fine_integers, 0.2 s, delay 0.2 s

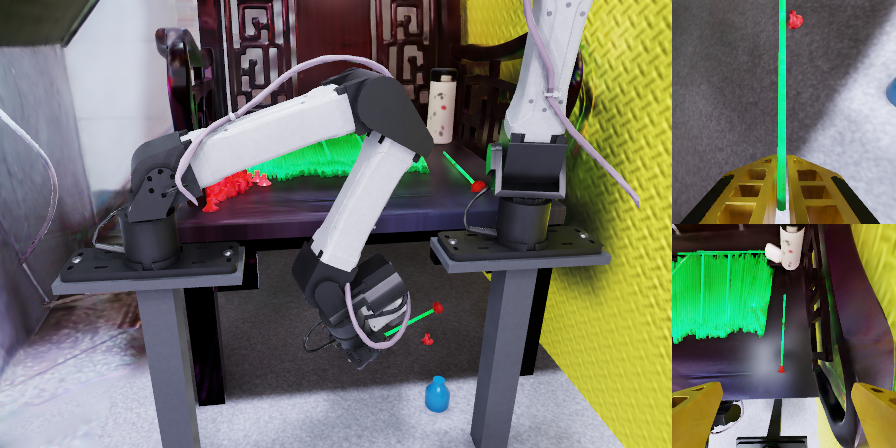R 274 -278 657, 50 -1 -87, -3 -100 -1, 94. L 151 -55 95, 56 -30 -77, -76 -55 -34, 4. Camera -581 75 638, 92 -10 -39, -11 -99 0
27412,-27800,65664,30330,-444,8132,9400,15093,-5504,9512,-25293,14751,-10562,439

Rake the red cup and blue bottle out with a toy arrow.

27426,-27795,65687,30325,-439,8151,9400,18044,-4423,5155,-24029,13674,-11115,0
